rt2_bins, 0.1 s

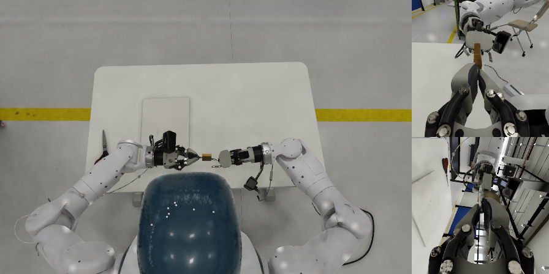R 367 -82 220, -19 98 -3, -17 0 99, 6. L 370 3 230, 1 -100 0, -100 -1 7, 2. Camera 29 -18 1306, 36 -1 -93, 2 -100 2

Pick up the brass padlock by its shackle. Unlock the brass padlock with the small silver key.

0 128 128 128 128 128 128 255 129 129 127 128 128 129 255
